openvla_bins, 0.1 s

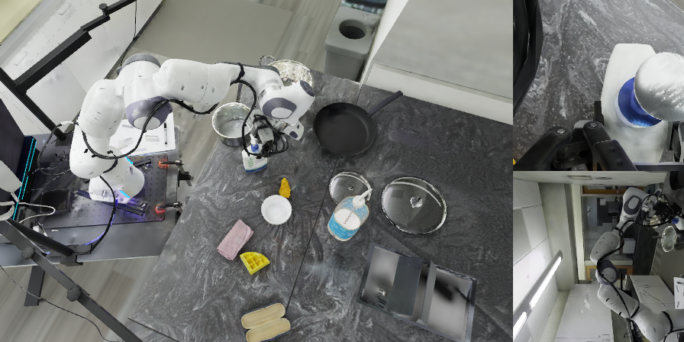R 1 -75 1339, -48 55 68, -36 -83 42, 46. Camera 1291, -2 -45 -89

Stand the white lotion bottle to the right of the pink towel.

124 132 114 128 131 133 18
